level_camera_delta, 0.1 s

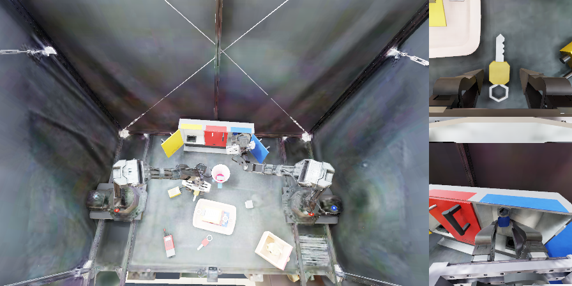R 128 954 522, -21 20 96, 98 -1 22, 27. L -90 1126 242, -5 99 -16, -96 -1 27, 51. Camera 1139, 1 90 44, 100 -1 0

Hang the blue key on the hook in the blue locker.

R498498506501500502473 L500500500500500500501
